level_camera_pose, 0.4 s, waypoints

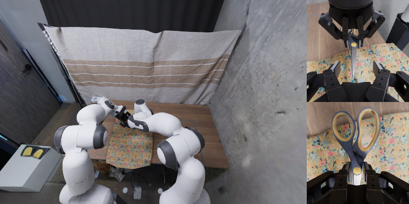R -75 968 618, 0 100 -1, -24 -1 -97, 23. L -165 938 639, 73 64 -24, -31 -1 -95, 62. Camera 1160, 2 72 70, 100 -3 0
R481742405500600499476499403023 L459735410573564476469499405062

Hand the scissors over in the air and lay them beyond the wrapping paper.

R482742404500600499476499403000 L469741407572565476469499405062
